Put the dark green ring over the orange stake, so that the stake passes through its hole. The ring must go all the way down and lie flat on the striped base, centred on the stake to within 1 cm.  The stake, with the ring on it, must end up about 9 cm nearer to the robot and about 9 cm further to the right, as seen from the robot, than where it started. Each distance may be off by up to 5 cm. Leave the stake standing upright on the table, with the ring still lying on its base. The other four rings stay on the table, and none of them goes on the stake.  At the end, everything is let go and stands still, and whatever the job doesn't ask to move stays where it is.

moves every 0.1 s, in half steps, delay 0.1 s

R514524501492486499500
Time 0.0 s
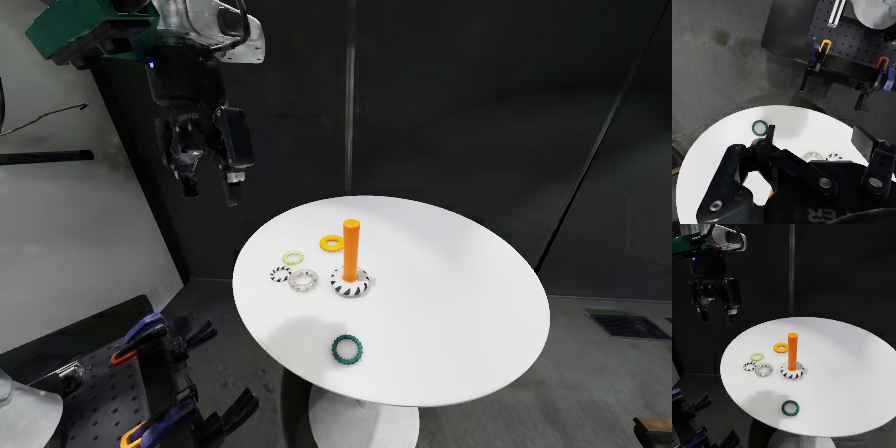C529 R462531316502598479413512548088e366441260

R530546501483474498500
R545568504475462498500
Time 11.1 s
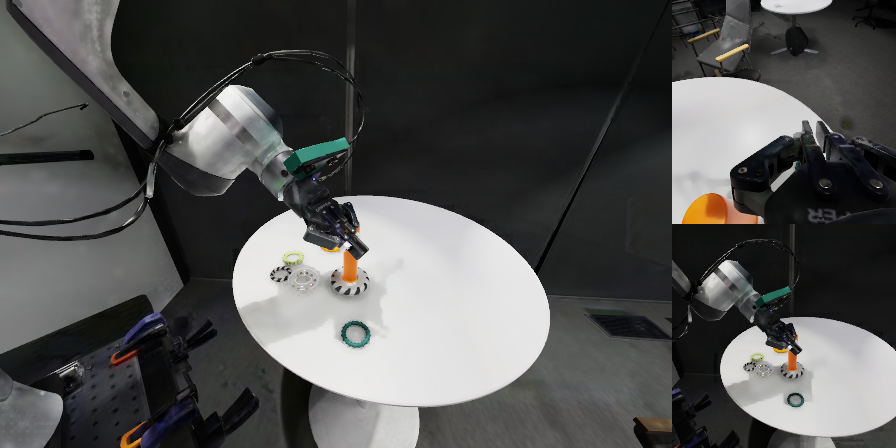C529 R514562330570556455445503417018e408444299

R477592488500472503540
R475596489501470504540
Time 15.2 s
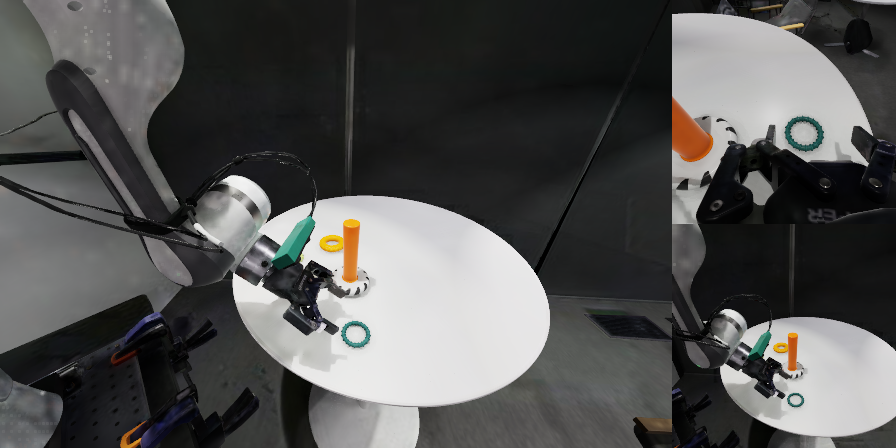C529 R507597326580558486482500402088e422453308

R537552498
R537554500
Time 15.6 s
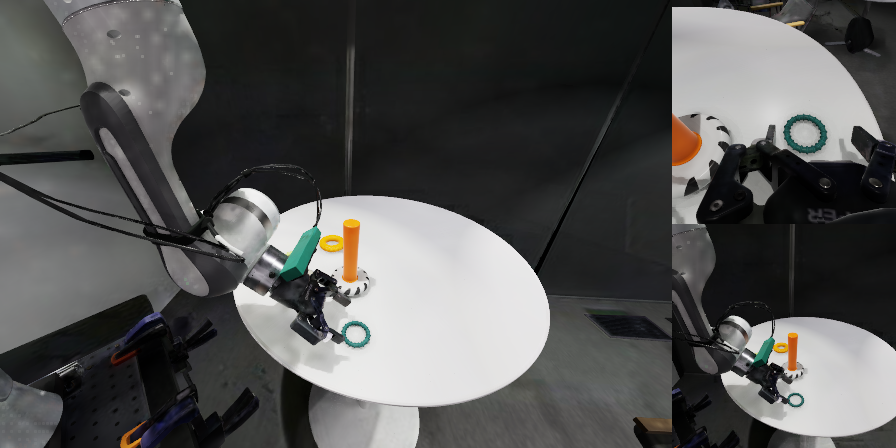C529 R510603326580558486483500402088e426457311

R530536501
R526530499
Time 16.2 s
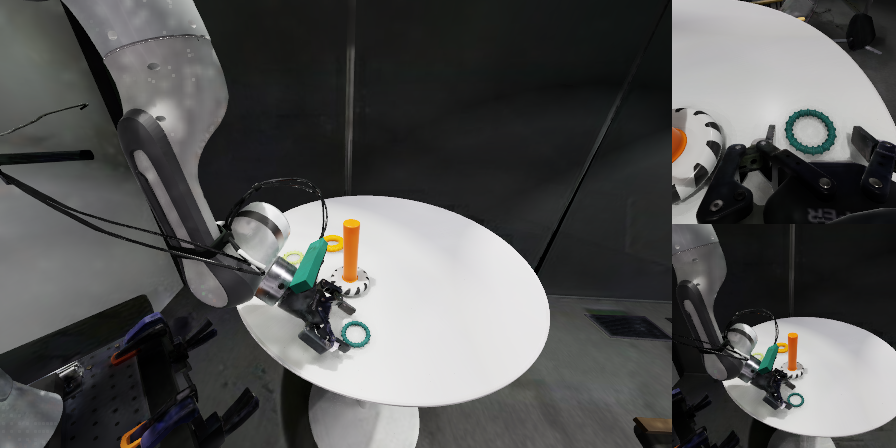C529 R513610325580559486483500402088e430462314

R517516502
R516510500
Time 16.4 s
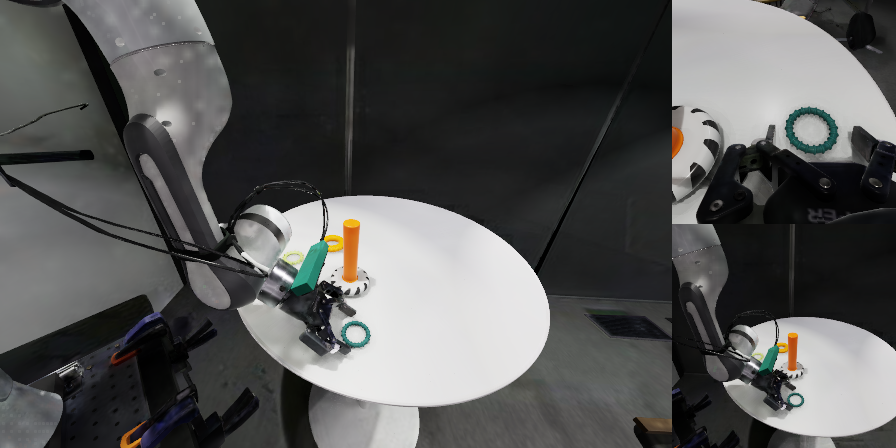C529 R513611325579559486483500402088e431463314

R516504500
R516502500
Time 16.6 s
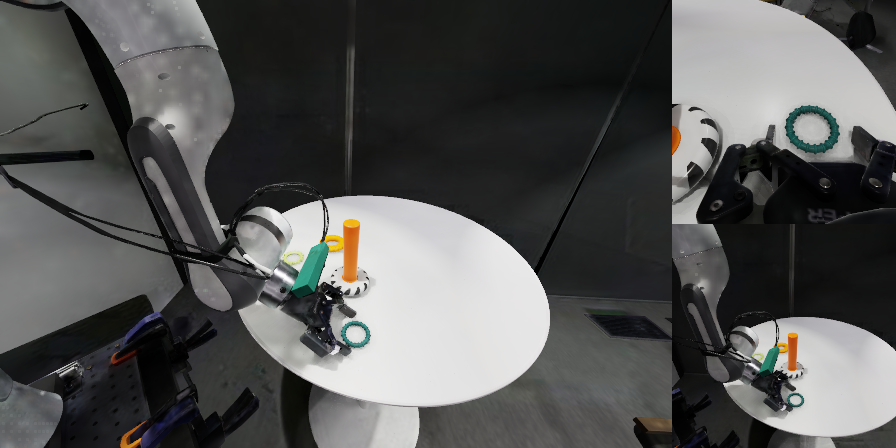C529 R513611325579559486483500402088e431463315

R516500500
R514500501
R514500501
R514502501
R514502501
R513502500
R513502500
R513502500
R513502500
R513502500
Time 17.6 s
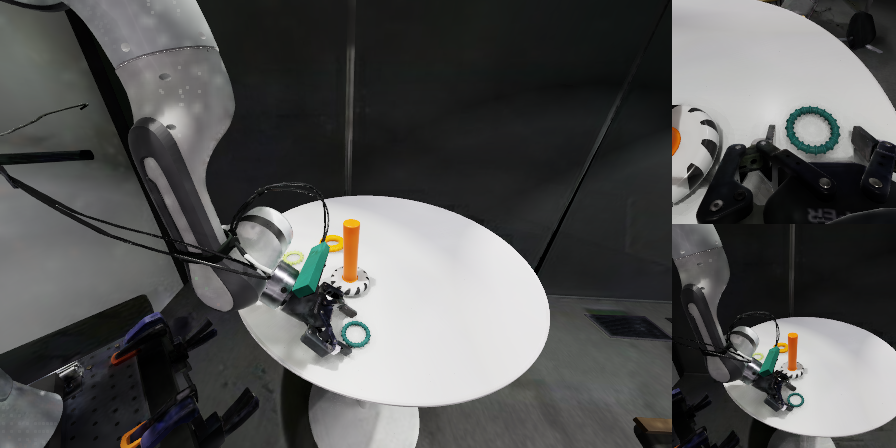C529 R513611325580559486482500402088e432463315

R511502501
R507502502
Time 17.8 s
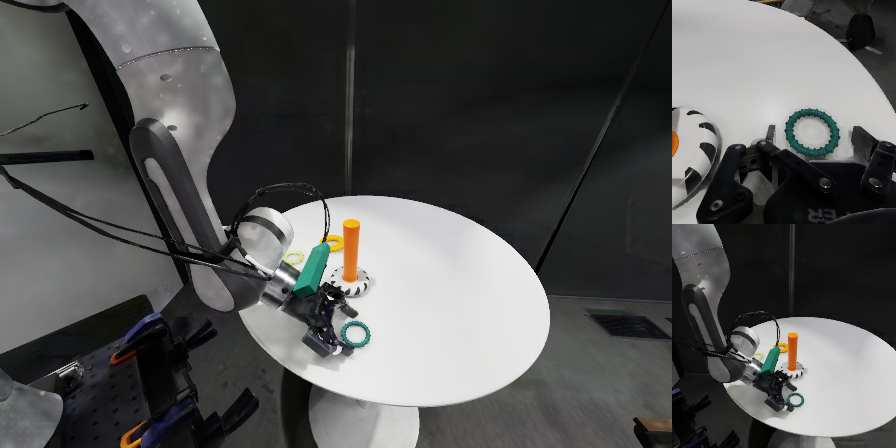C529 R515611325580558485482500402088e432464314

R503502503
hold
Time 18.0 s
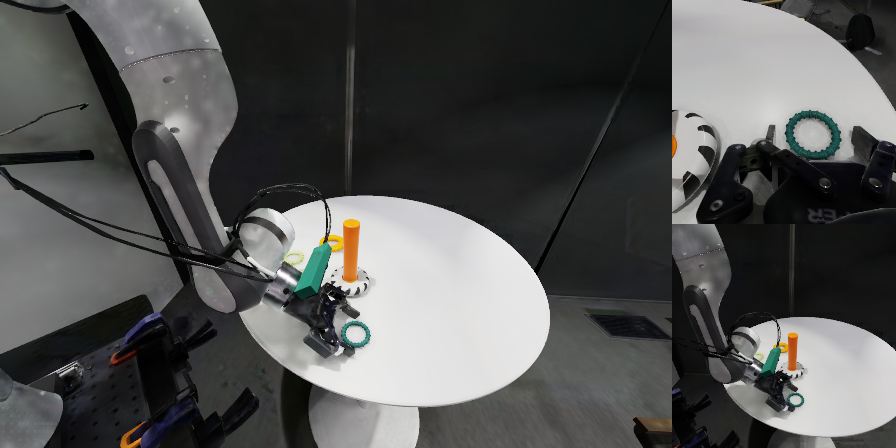C529 R515611325580558485482500402088e433464314

hold
hold
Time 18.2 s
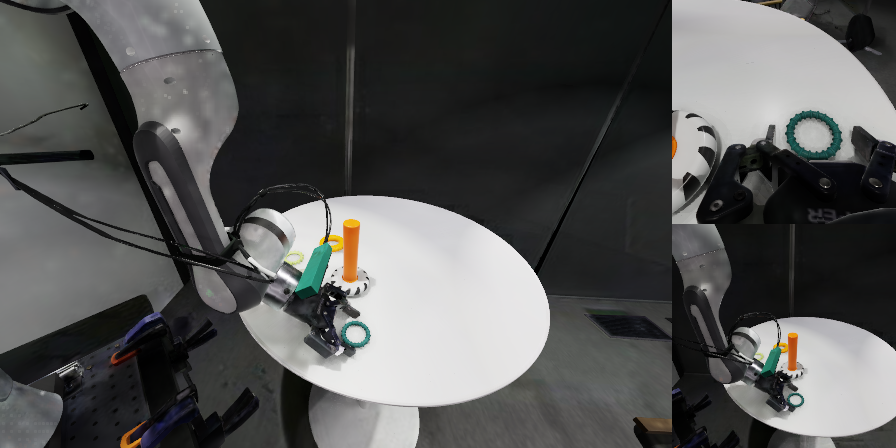C529 R515611325580558485482500402088e433464314

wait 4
R502500499500498500460
R506502498500498500460
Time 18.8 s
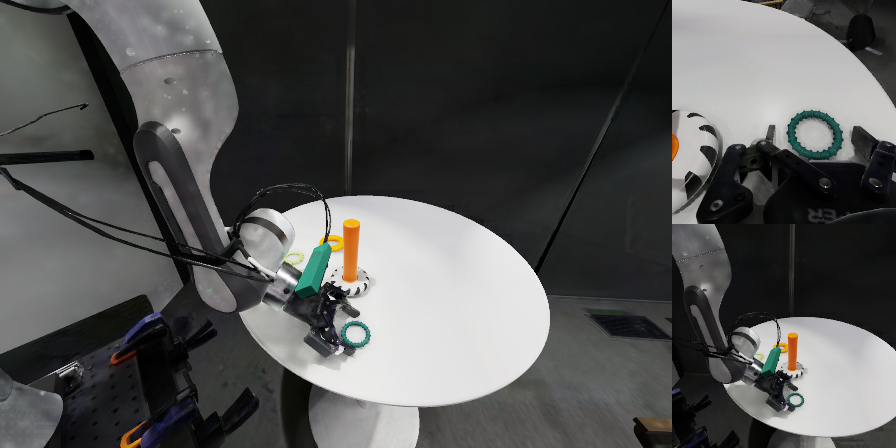C529 R515611326581558486482500402085e433464314

R505502496501500502460
R499508493500500503460
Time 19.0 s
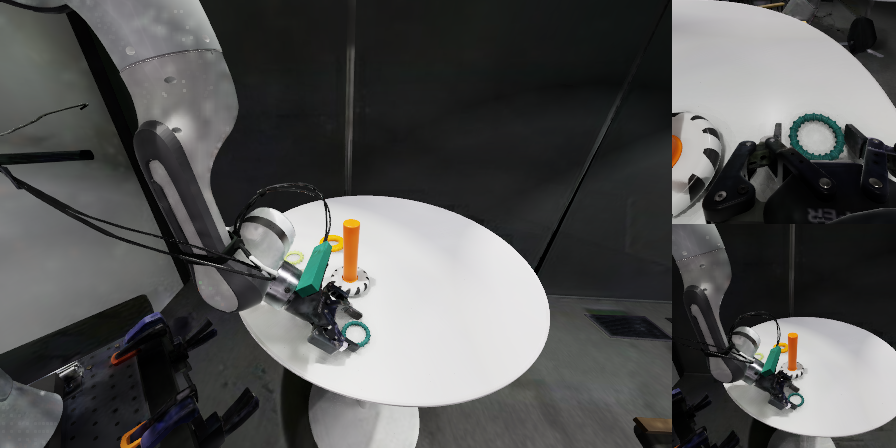C529 R516611326581557486483500401070e433464314

R495496494501500504460
R495480497501500504460
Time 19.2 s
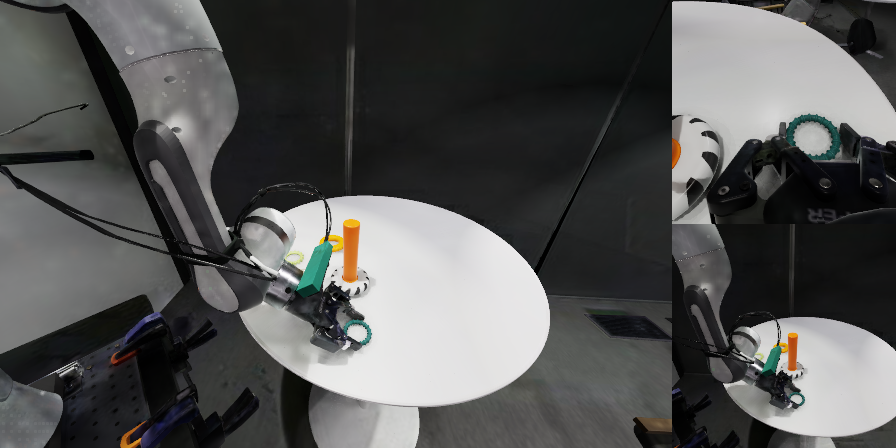C529 R517610326581556486483500401065e433464314

R493444501501500504460
R493410504
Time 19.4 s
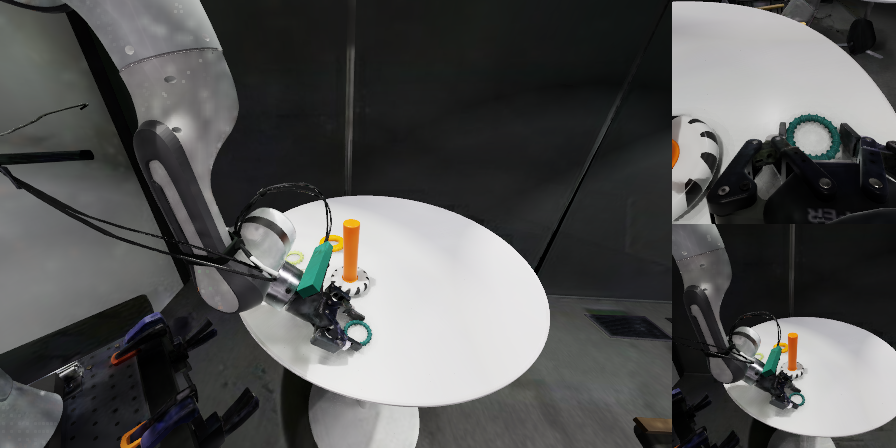C529 R517610326581556486483501401065e433464314

R491368508
R487340506
